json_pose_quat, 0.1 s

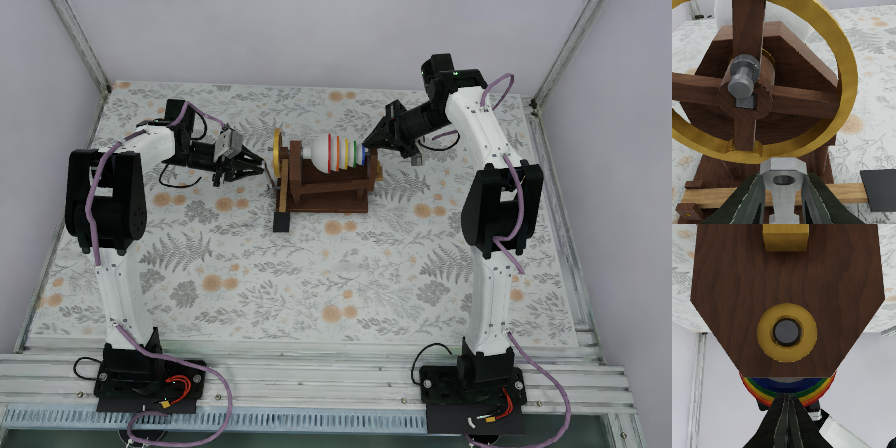R 442 -100 185, 0 79 -61, -100 -1 -2, 0. L 421 130 125, 5 -95 -29, -100 -2 -8, 20. Camera -188 -18 956, 49 -2 -87, 1 -100 3
{"right": {"position": [0.442, -0.100, 0.185], "rotation": [0.315, -0.641, 0.629, 0.307], "gripper": 0.000}, "left": {"position": [0.421, 0.130, 0.125], "rotation": [0.392, 0.559, -0.578, 0.446], "gripper": 0.020}}

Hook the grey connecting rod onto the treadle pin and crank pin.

{"right": {"position": [0.442, -0.100, 0.180], "rotation": [0.312, -0.638, 0.630, 0.313]}, "left": {"position": [0.427, 0.130, 0.146], "rotation": [0.394, 0.564, -0.577, 0.439], "gripper": 0.007}}
